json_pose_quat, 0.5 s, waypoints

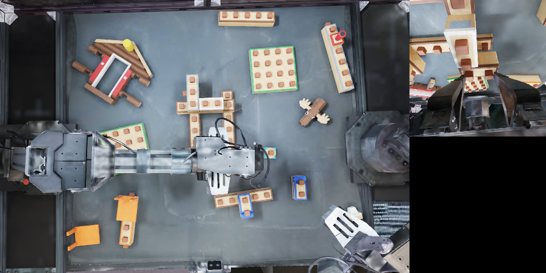R -178 -291 140, -1 -1 -100, -71 -70 1, 57. L -16 44 95, 1 43 -90, -100 0 -1, 45. Camera -8 15 856, 7 1 -100, -3 -100 -1
{"right": {"position": [-0.178, -0.291, 0.140], "rotation": [0.004, 0.923, -0.384, -0.002], "gripper": 0.057}, "left": {"position": [-0.016, 0.044, 0.095], "rotation": [0.157, -0.692, 0.688, 0.153], "gripper": 0.045}}

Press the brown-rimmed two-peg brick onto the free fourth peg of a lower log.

{"right": {"position": [-0.114, -0.275, 0.139], "rotation": [0.002, 0.943, -0.332, 0.001], "gripper": 0.058}, "left": {"position": [-0.016, 0.042, 0.098], "rotation": [0.155, -0.692, 0.689, 0.150], "gripper": 0.056}}
